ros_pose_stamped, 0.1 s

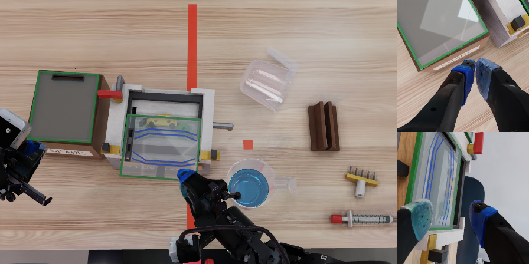R 190 11 160, 72 64 -28, 31 7 95, 31. L 229 233 209, 56 -36 -74, -55 -83 -1, 3. Camera 44 -13 896, 29 0 -96, -1 -100 0
right_pose: {position: {x: 0.1905, y: 0.0115, z: 0.1602}, orientation: {x: 0.384, y: 0.703, z: 0.563, w: 0.201}}
right_gripper: {position: 0.0306}
left_pose: {position: {x: 0.2295, y: 0.2328, z: 0.2090}, orientation: {x: 0.893, y: -0.272, z: 0.345, w: 0.099}}
left_gripper: {position: 0.0028}

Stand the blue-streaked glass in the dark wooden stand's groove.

right_pose: {position: {x: 0.1813, y: 0.0069, z: 0.1316}, orientation: {x: 0.372, y: 0.681, z: 0.595, w: 0.212}}
right_gripper: {position: 0.0301}
left_pose: {position: {x: 0.2293, y: 0.2327, z: 0.2090}, orientation: {x: 0.893, y: -0.272, z: 0.345, w: 0.099}}
left_gripper: {position: 0.0034}
